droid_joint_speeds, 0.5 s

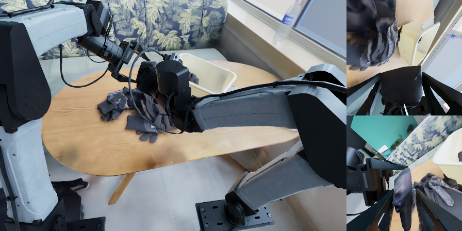R joints 37 83 39 34 19 44, 378 -11 215, 94 31 -17, 13 -75 -65, 44. L joints -13 115 106 -57 44 -56, 423 12 205, 13 -74 -66, 50 -52 69, 81. Camera -92 5 544, 66 -16 -74, -15 -99 8

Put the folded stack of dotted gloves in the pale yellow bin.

[0.00, 0.00, 0.01, -0.02, -0.01, 0.00, 1.00, 0.00, 0.00, 0.01, -0.01, -0.01, 0.00, 0.34]
